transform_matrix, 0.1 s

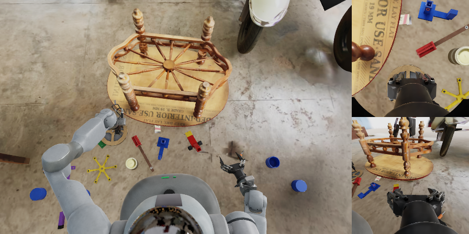R 308 -331 236, 80 22 -55, 25 -97 -2, 97. L 499 317 76, 4 -5 -100, -100 -2 -4, 38. Camera 149 -5 1426, 31 -3 -95, -1 -100 2
right matrix: 0.540 0.250 0.804 0.308 0.126 -0.968 0.216 -0.331 0.832 -0.015 -0.555 0.236; gripper: 0.097
left matrix: 0.018 -0.999 0.037 0.499 -0.999 -0.020 -0.049 0.317 0.049 -0.036 -0.998 0.076; gripper: 0.038

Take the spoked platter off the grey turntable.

left matrix: -0.016 -1.000 0.001 0.513 -1.000 0.016 -0.001 0.342 0.001 -0.001 -1.000 0.067; gripper: 0.037
